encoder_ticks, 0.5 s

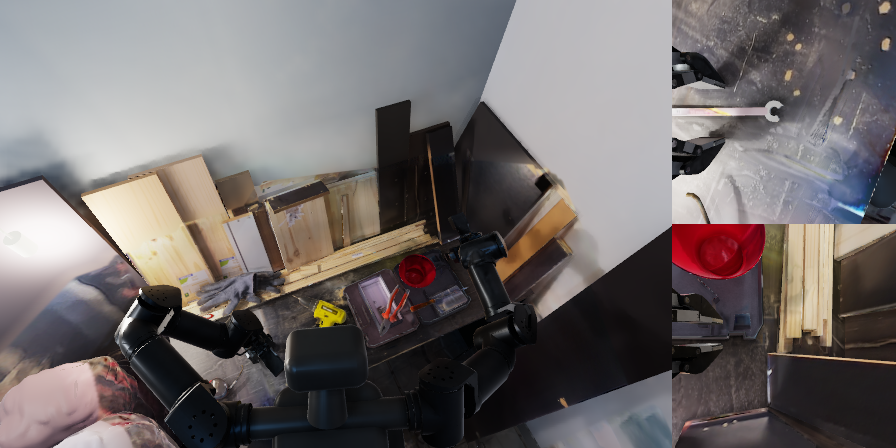R joints -42 -48 34 -68 -24 64 36, 543 -460 99, 36 14 -92, 33 -94 -2, 21. L joints -96 45 -152 -128 -4 32 -34, 265 227 15, 0 0 -100, -64 77 0, 52. Camera -89 -27 1395, 52 -2 -85, -6 -100 -2
1570,1505,2432,1274,1776,2773,2460,21,956,2564,319,594,2001,2417,1656,52

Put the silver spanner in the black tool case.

1570,1505,2432,1274,1776,2773,2460,20,956,2562,322,590,2002,2422,1656,0
